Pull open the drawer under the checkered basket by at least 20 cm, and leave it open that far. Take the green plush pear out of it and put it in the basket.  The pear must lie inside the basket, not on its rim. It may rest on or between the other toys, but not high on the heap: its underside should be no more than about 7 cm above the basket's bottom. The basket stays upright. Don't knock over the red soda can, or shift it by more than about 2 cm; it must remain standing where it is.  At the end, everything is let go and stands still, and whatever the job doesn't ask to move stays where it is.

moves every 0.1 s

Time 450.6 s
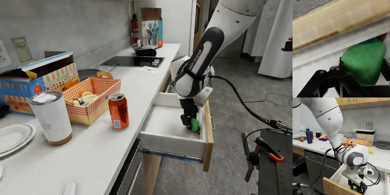C528 R552631416525597493442509419061e584480355

R495465501
R486448501501499501490
R479437499500498501490
R468433497500497503490
R460434496500496504490
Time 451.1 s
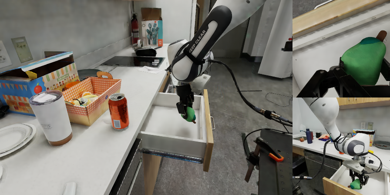C528 R544614417520598497443509418060e589472350

R454437497500495505490
R449440496500495505490
R445445494500494506490
R441448492500494507490
R438452488500494508490
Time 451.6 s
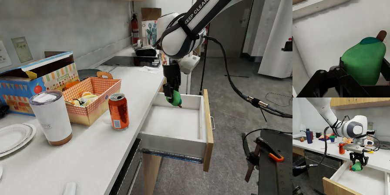C528 R525591417510599503450507414060e593466343

R435455486499494508490
R433457483499493509490
R432459483499493509490
R432460482499493509490
R432460482499493509490
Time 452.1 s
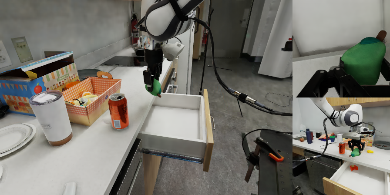C528 R501574411496600507457505410060e593465340

R431460482499493509490
R430461483499493508490
R429462483499493508490
R428465484499492508490
R426467485499492509490
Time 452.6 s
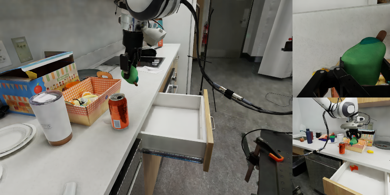C528 R478557405482598510466504406060e589466338

R426468485499492509490
R425467486499492509490
R425467485499492508490
R444479489498494505490
R463492494497496502490
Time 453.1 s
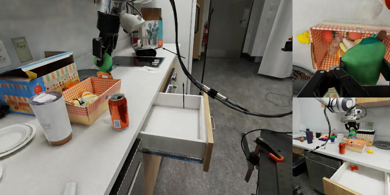C528 R456543400470595511474503403060e583471339

R479502498496498500490
R487506499496499499490
R490506498496499499490
R492505497496499499490
R492502498497500500490
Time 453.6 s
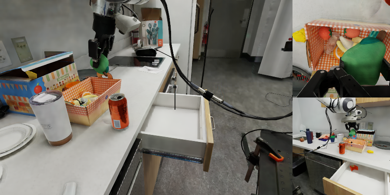C528 R453545400471595509475502403060e580474340

R493498500
R495495500
R497495500
R499497499
hold
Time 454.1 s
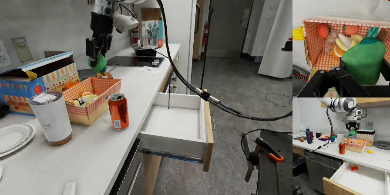C528 R451544400470595508475500403060e578476341

hold
hold
hold
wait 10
R494509508
R488520517500502501490
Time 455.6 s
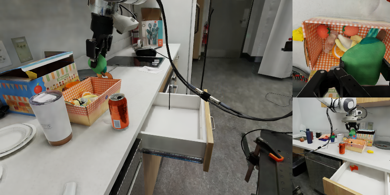C528 R452545400471595508475500403060e578477341

R482530524500503501490
R480526522500503501490
R474528525501503502490
R470529527501504502490
R467531530501504502490
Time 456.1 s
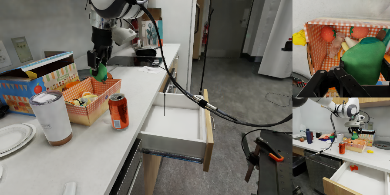C528 R448556407472596508472500404060e573485345

R472524524501504502490
R473527523501504502490
R474530522501504501490
R477533518501503501490
R480536515
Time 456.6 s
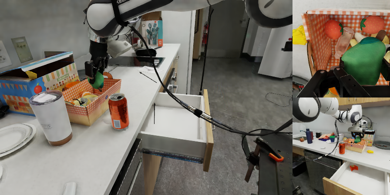C528 R442567414471595509469500405060e566498350

R484538510
R486536507
R487524505501502501517
R488512505502502502517
R489502505502501502517
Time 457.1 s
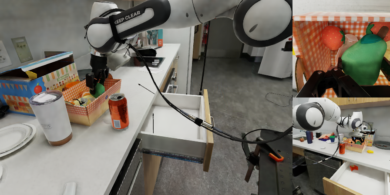C528 R440578415473596508469499405070e563506351

R490498504502501502511
R491498504
R493500503
R494502503
R496503501
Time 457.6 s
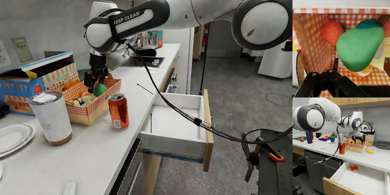C528 R439578416471595509468499405077e563507352

R497502500
R498500499
hold
hold
R503488500
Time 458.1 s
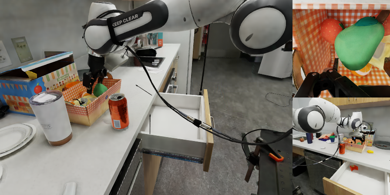C528 R438578416471595510468500405077e562508351

R505477499
R508464498
R511455495
R516445493498500498507
R519439491498500497507
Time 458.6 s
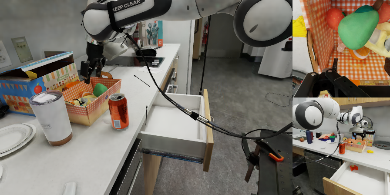C528 R437564417468594512468501405081e563504351

R520435490498500497510
R520435490498500497505
R517456491498500497500
R514476492498500497500
R511494494498500497500
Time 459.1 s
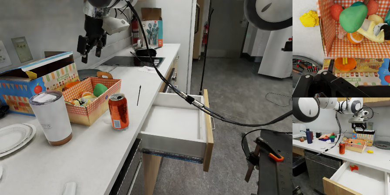C528 R440545416468594512467501405089e566497349

R510502495498500496500
R509503495498500496500
R509503495498500497500
R506501497
R505500498
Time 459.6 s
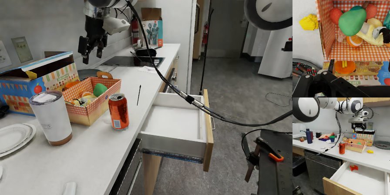C528 R442546415470595511467500405089e566497349

R504499498
R504499498
R503498499
R502498499
R502499499
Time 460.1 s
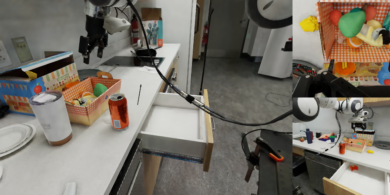C528 R443546414471595510467500406089e566496349

hold
hold
hold
hold
R498500501
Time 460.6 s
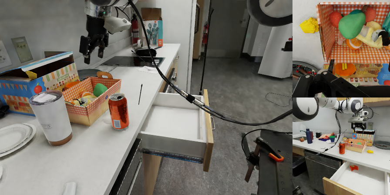C528 R443546414471595510467500406089e567495349

R498500501
R498500501
R498500501
R498500501
R498500501
R498500501
R498500501
R498500501
R498500501
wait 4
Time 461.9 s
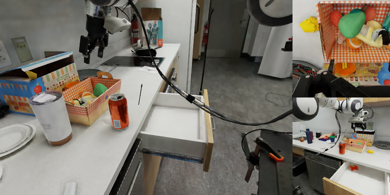C528 R443546414471595510467500406089e567495349

done
